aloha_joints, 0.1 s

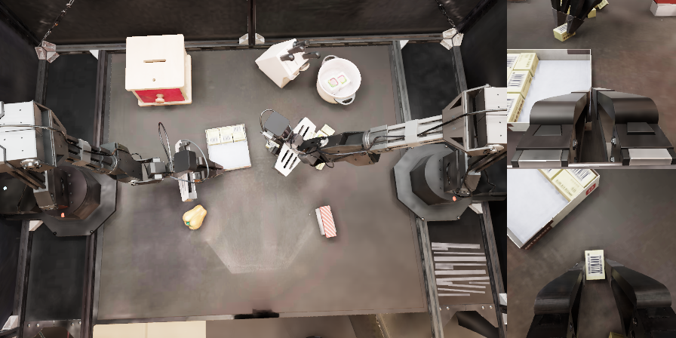R joints -8 12 37 -63 17 83, 116 -52 22, 32 48 -82, 83 -55 0, 19. L joints 10 14 66 4 -53 1, 53 95 28, 10 -90 -42, -99 -11 1, 1. Camera -146 15 917, 22 -1 -98, -4 -100 0
[0.171, 0.240, 1.151, 0.074, -0.929, 0.011, 0.01, -0.137, 0.217, 0.647, -1.108, 0.290, 1.443, 0.32]

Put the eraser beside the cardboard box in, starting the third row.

[0.171, 0.240, 1.151, 0.074, -0.929, 0.011, 0.00, -0.137, 0.178, 0.657, -1.083, 0.291, 1.418, 0.09]
